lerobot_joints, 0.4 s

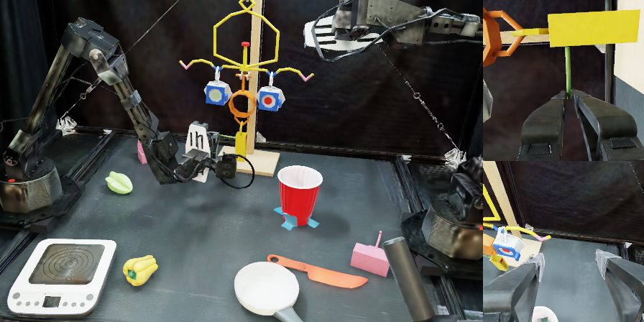R joints 9 -17 12 -63 96 82, 145 -182 385, 89 9 -45, 14 -99 8, 53. L joints 6 31 36 113 81 -69, 241 81 114, 94 -33 1, 2 1 -100, 3. Camera -808 -98 618, 88 9 -47, 12 -99 4
{"right_j1.pos": 9.0, "right_j2.pos": -17.3, "right_j3.pos": 11.5, "right_j4.pos": -63.3, "right_j5.pos": 95.7, "right_j6.pos": 82.4, "right_grip.pos": 85, "left_j1.pos": 5.5, "left_j2.pos": 30.6, "left_j3.pos": 36.4, "left_j4.pos": 113.1, "left_j5.pos": 80.9, "left_j6.pos": -68.6, "left_grip.pos": 5}

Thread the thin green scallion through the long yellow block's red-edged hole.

{"right_j1.pos": 9.0, "right_j2.pos": -17.3, "right_j3.pos": 11.5, "right_j4.pos": -63.3, "right_j5.pos": 95.7, "right_j6.pos": 82.4, "right_grip.pos": 85, "left_j1.pos": 5.8, "left_j2.pos": 29.8, "left_j3.pos": 36.9, "left_j4.pos": 113.2, "left_j5.pos": 81.0, "left_j6.pos": -68.9, "left_grip.pos": 3}
